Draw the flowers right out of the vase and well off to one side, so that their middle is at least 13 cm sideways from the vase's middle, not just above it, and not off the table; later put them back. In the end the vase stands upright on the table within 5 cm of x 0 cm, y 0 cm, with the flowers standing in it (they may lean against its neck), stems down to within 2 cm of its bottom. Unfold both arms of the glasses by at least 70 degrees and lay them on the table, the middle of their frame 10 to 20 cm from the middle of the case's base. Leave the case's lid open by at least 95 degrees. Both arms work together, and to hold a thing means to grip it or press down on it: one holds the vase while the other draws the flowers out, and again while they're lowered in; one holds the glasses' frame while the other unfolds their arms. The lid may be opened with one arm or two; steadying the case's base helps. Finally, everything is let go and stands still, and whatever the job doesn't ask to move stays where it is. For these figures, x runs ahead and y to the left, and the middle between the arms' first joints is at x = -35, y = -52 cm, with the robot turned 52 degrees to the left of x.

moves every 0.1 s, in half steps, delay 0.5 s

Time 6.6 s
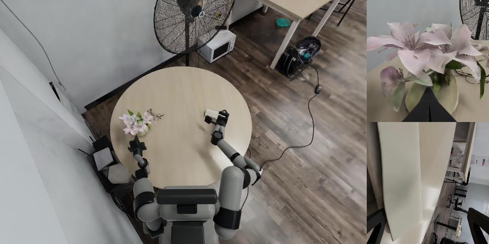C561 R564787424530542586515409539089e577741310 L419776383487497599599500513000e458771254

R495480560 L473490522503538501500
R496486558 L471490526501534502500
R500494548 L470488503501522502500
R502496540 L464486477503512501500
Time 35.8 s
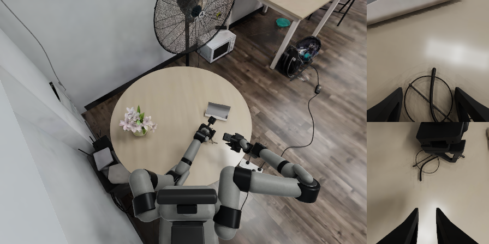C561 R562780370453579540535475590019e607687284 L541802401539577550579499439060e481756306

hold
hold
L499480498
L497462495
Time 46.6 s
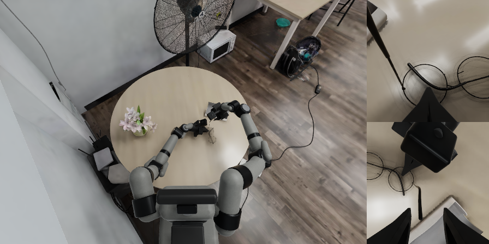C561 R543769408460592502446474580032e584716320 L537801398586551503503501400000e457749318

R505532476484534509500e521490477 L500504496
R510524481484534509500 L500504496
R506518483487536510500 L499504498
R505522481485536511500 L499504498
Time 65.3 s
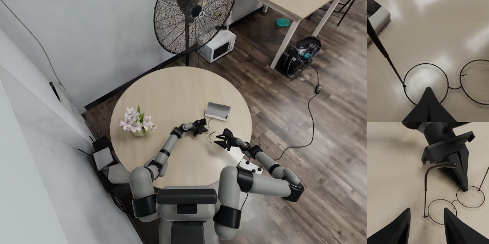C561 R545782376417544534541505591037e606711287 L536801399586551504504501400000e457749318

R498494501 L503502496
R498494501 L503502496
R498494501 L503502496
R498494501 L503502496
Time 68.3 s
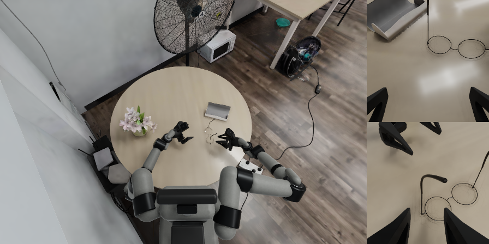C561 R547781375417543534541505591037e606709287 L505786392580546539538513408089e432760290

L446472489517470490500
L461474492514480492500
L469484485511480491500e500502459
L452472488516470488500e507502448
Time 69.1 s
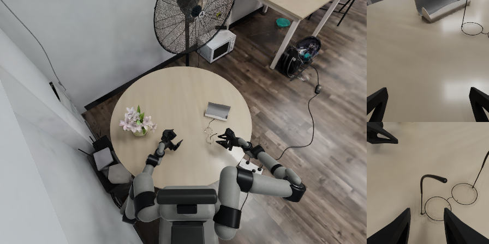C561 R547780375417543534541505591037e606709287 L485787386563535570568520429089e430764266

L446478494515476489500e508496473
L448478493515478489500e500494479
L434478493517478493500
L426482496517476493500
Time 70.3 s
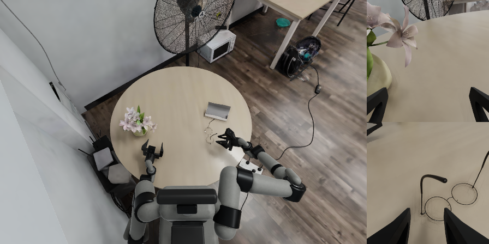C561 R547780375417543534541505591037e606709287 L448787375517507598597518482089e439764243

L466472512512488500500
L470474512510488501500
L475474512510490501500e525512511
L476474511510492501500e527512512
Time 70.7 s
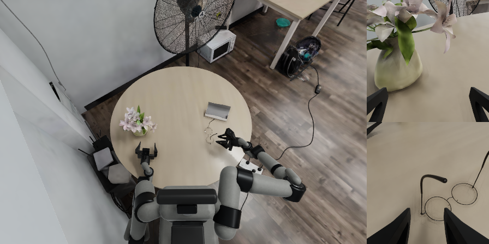C561 R547780375417543534541505591037e606709287 L436789374501504600598519498089e440765243

L481476511509494500500
L484474512509494500500
L482472513510494501500
L481472511510494501500
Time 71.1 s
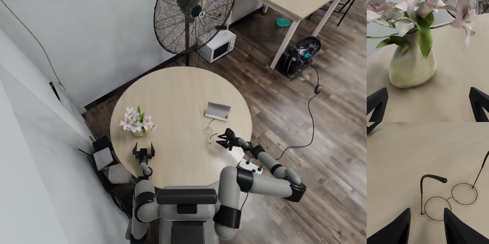C561 R547780375417543534541505591037e606709287 L430789374494502600598521506089e441766244

L483474510507494501500e522508511
L490474510507496501500e523508508
L496476509508498498500
L498476508506500499500
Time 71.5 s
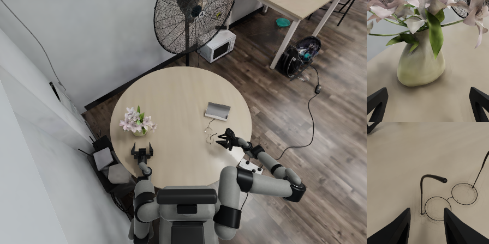C561 R547780375417543534541505591037e606709287 L427790375490501600597521509089e444767245

L498476508506500499500
L496476509506500499500
L497482506
L498486505
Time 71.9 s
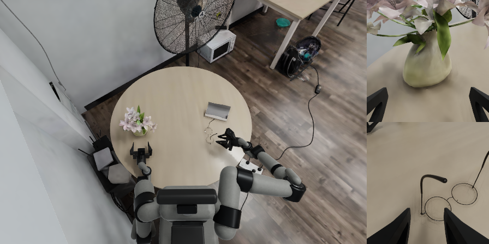C561 R547780375417543534541505591037e606709287 L425789375487500599597522512089e447768246

L499492503
L498496501
hold
hold
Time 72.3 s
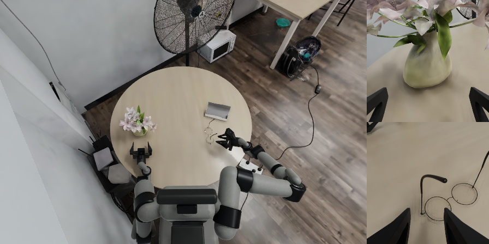C561 R547780375417543534541505591037e606709287 L425789375488499599597522512089e447768246

hold
hold
R509496495 L497502523500498500500
R517490493 L492504543502496499500
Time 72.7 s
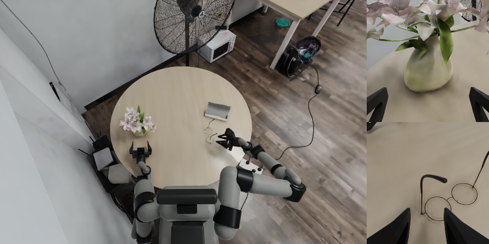C561 R547780375417543534541505591037e606708287 L425787376488498599597521513089e447768247

R520488491 L489502566
R517490490 L492506571500496500500
R511492491 L494502551e515510551
R507486496497498499500 L495500544e519508547
R505478502 L494508547497498499500
R503468510497496499500 L494508554
R501464513496494497500 L494494559
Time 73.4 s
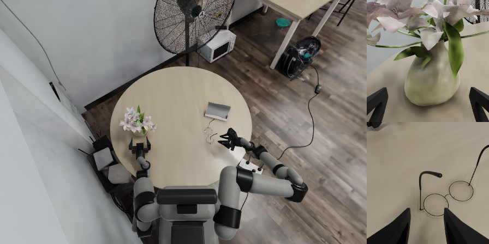C561 R551779374417543535541505591037e607706286 L422787385486496599597521515089e447770255

R495458516497494499500 L492496555
R495456519497494499500 L494500554
R488462520497494499500 L509500541500508500495
R479464523497494499500 L526498526500516500495
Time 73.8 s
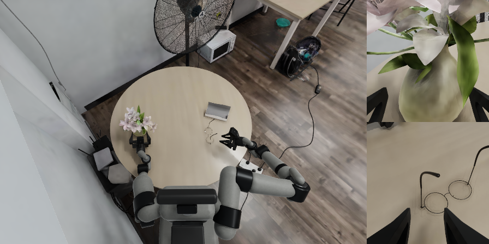C561 R552776374417544533540507591037e607703286 L421788395484497599596521516089e448771266

R471464526498492501500 L542502522500526500500
R468462525498490501500 L548510521498534501500
R466470526497492499500 L562510525497538502500
R465478524497492499500 L573512523497538502500
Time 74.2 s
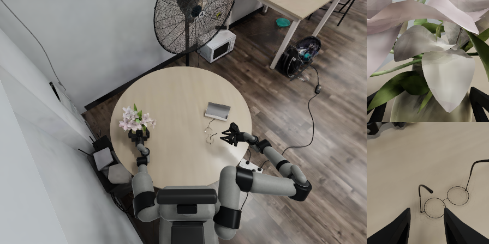C561 R552769377416546529537509593037e607700287 L418787405484497599596521516088e447770276

R477490513 L551512513497522499500
R482494513 L549514509497518499500
R478496515498496497500 L563512510497524499500
R475492516499494498500 L573516512496526500500
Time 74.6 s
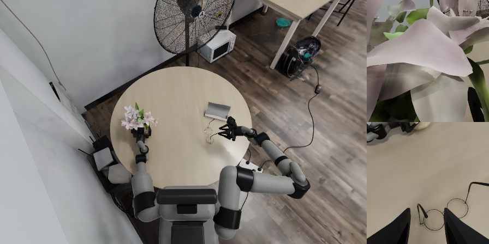C561 R547763381415547523532512594037e606701289 L426785410503495600598521498084e444768280

R473490517502494499500 L570514511497526502500
R476492518500496496500 L569512509497526502500
R475492516498496497500 L571514508496524500500
R475490516499494498500 L571512508497526499500
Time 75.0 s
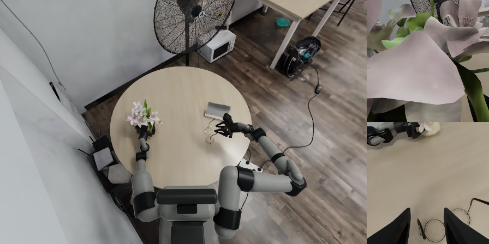C561 R542761384414547519529514595037e605704292 L436785414520494598596522482085e441767284

R475492516498494497500 L572510510498528501500
R476492514498494497500 L569512509496524500500
R472490516498494497500 L571510508497524499500
R472494516497494495500 L574510509498526501500
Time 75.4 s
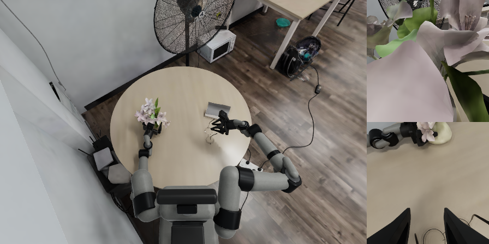C561 R536759387414548515526515595037e603707296 L450785417537495593591522465085e441765289

R472496511497494495500 L569512509497524499500
R471490514497494495500 L574510509497526499500
R470490517496494493500 L576512508497526502500
R475492512498496497500 L563512506497520502500
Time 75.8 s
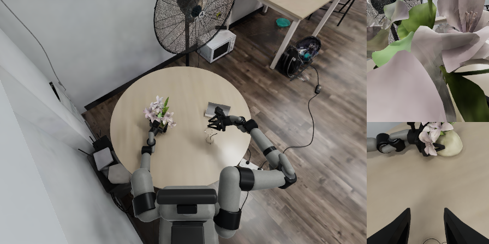C561 R532756390414549512522516596037e601710300 L463785420553495585583522450085e442763295

R470490512498494497500 L559512503498516501500
R468494516493492492500 L558512504497514502500
R475492512497494495500 L540512502497510502500
R473486513500494496500 L527512499
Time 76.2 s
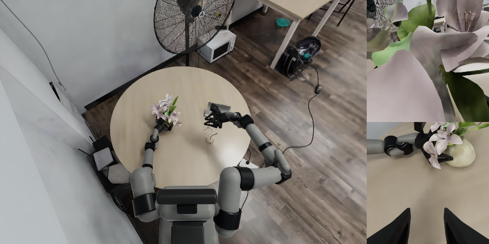C561 R526755393415552507519518596037e597711305 L475785423566495575574522437085e445759304

R476492514496494493500 L521514497
R478494510498496497500 L515514498
R475490509501496497500 L510514497496500500495
R480498509497496495500 L504514495497500502495
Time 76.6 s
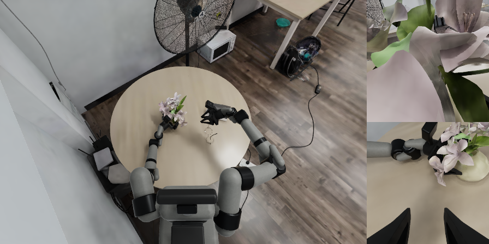C561 R520752396416555502516521597037e593711311 L486785425573495568567522429085e449755311

R484496512497496495500 L500514496497500502492
R487496505 L502516495497500502492
R491500505500498496500 L502516495496500500492
R493504504497498495500 L502514495497500502494
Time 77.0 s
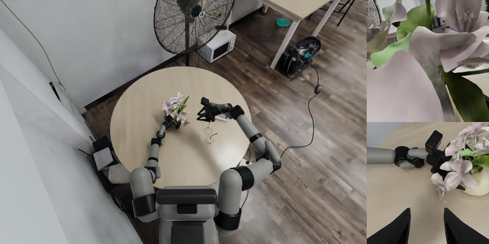C561 R516750398417556499513522597037e589711315 L490785425575495566566522428084e450754313

R489500504 L502514495
R491498505500498496500 L502514492
R493502504 L502514495
R493502504498498497500 L502514495e497496502
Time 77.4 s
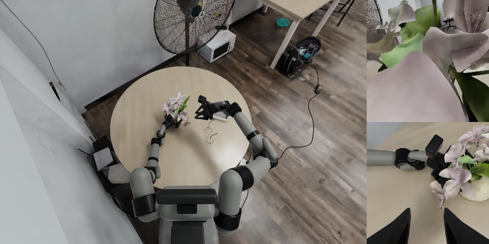C561 R513749400418558496512523597037e587710318 L489784425574495567566522428072e450754313

R493504504 L500514496
R497504502 L502514495
R500504500 L499512494
R502506499 L499514494
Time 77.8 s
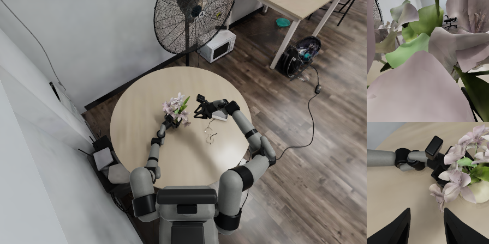C561 R511748400419559495511523597037e585709320 L489784425574495567566522429069e450754313

R502506499 L499514494
R502506499 L500514496
R502504499 L500512496
L498512497
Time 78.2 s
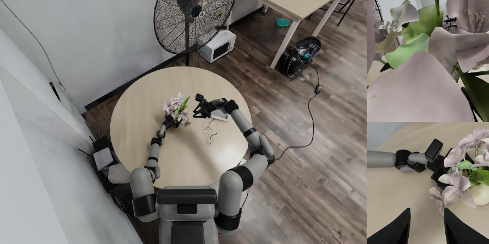C561 R510747401419559494510524597037e584709321 L490784425574495567566523429069e450754313

L498512497
L498512497
L498512497
R496510500507494496500 L498512497
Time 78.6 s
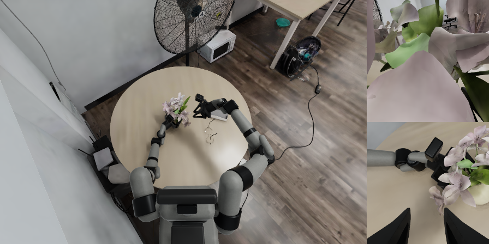C561 R510748401420559494510524597037e584709321 L490784425574495567566523428069e450754313

R494520501512490493500 L500512496
R486532499518484495500 L500512496
R481538499524482493500 L498514497
R480546497524480493500 L500512496
R479552496524480493500 L500512496
R477546497519484494500 L498512497
R478540498516488496500 L497512495
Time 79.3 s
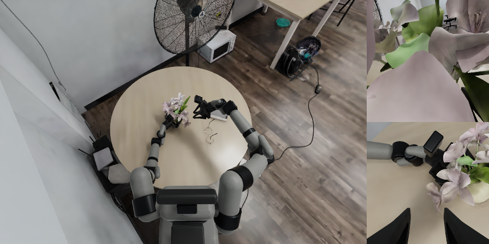C561 R510751401423563494507517598037e583710321 L490784425574495567566523428069e450754313

R474534499511494499500 L500512496
R476530498 L500512496
R476524495 L498512497
R486514499 L498512497
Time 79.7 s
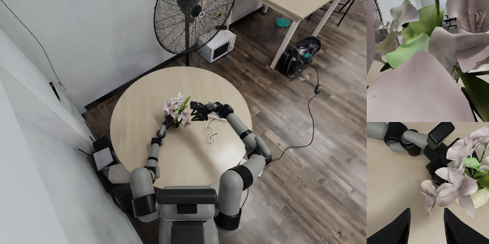C561 R506759401428569495493500600037e581713322 L490784425574495567566523428069e450754313

R488512500 L500512496
R488512500 L498512497
R485514497 L497512495
R487512498 L499512494
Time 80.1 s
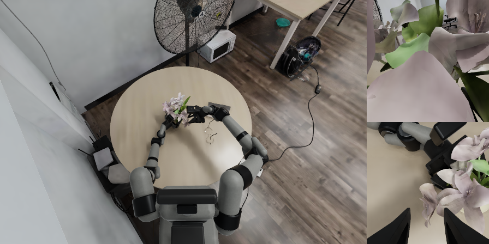C561 R502765401430571496489494599037e579716322 L490784425574495567566523428069e450754313

R490512499 L498512497
R490512499 L498512497
R489512497 L498512497
R489510497 L498512497
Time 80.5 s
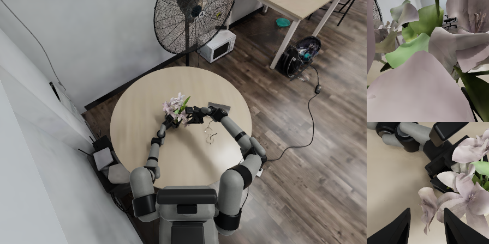C561 R500767401429571497489494599037e578717323 L490784425574495567566523428069e450754313

R495508498 L498514497
R497506499 L498512497
R497504499 L498512497
R497504499 L498514497
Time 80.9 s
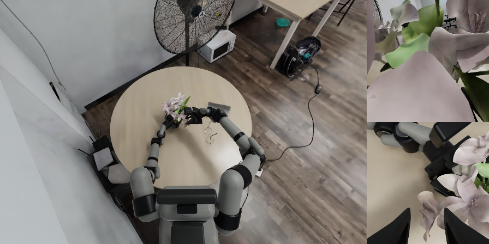C561 R499768401429571496489494599037e577718323 L490784425574495567566523428069e450754313

R497504499 L498512497
R497502499 L498512497
L498512497
L498512497
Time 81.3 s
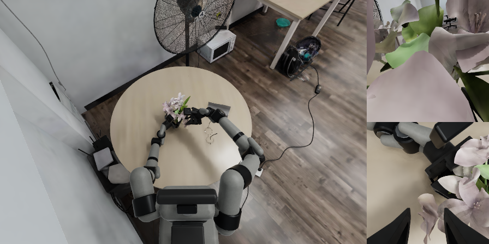C561 R498769401429571496489494599037e577718324 L490784425574495567566523428069e450754313

L498512497
R500500500500498500494 L498512497
R500500500500498500494 L498512497
R500500500500500500488 L498512497
R500498500500500500488 L498512497
R499498498500500500488 L498512497
R500500500500500500488 L498512497
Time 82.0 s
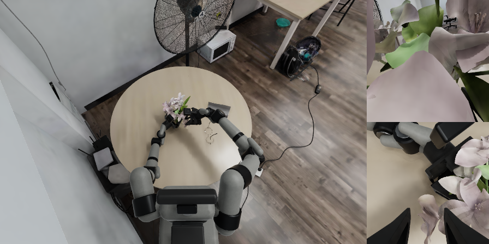C561 R498770401429570496489494599036e577718323 L490784425574495567566523428069e450754313

R500500500500500500490 L498512497
R500500500500500500492 L498512497
R500500500500500500495 L498512497
R500500500500500500495 L498512497
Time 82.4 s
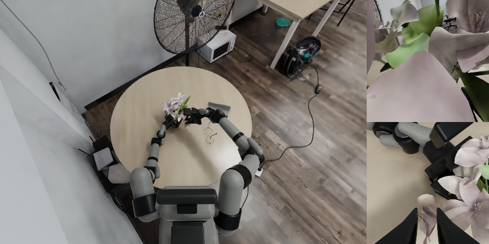C561 R498770401429570497489494599019e576719324 L490784425574495567566523428069e450754313

R498492501493504504504 L498514497
R497486504488508507500 L498512497
R493478504477514513500 L498512497
R490472506473516517500 L498512497
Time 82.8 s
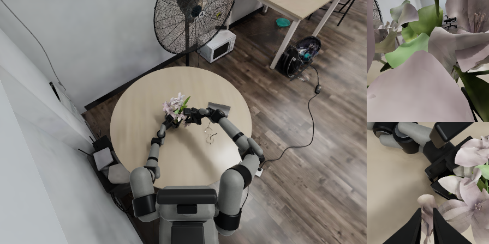C561 R498770401429570497489494599013e576719324 L490784425574495567566523428069e450754313

R490468506471518518500 L498512497
R489466509471520518500 L498512497
R491458512471520518500 L498512497
R493452516472518520500 L498512497
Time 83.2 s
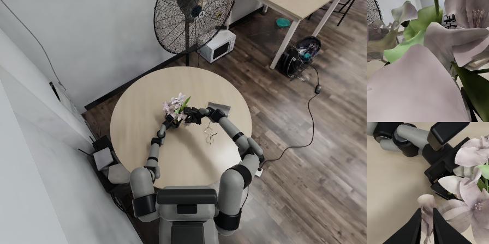C561 R497768401427568495493499600013e576719324 L490784425574495567566523428069e450754313

R494442522474518519500 L498512497
R495436524473516517500 L498512497
R494426522485510513500 L498512497
R494420517492504509500 L497514495
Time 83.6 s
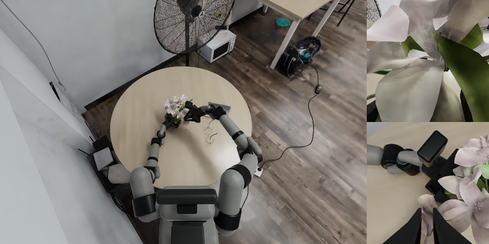C561 R496763402419558493505520598013e574719325 L490784425574495567566523428069e450754313

R496418514496502505500 L495514496
R493416513 L498512497
R493414513 L496512497
R493416513 L496514497
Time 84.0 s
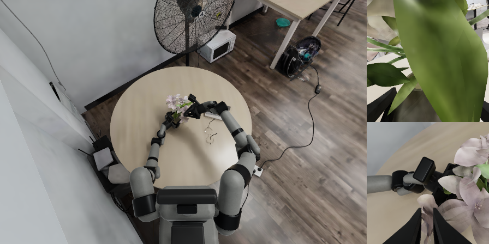C561 R496754406412547494515539591013e572717327 L490784425574495567566523428069e450754313

R510426510 L496514497
R525434509 L496512497
R551458501 L495512496
R572480498 L495514496
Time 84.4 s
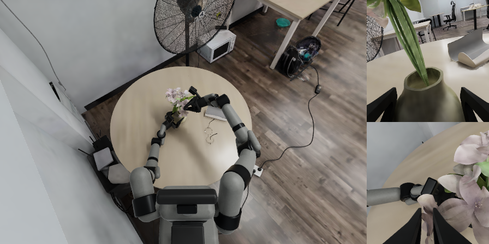C561 R496741409411545495516542589013e571711329 L490784425574495567566523428069e450754313

R580492496e540500477 L495514496
R573490491e536500478 L497512495
R571494492 L497512495
R574496493 L495512496
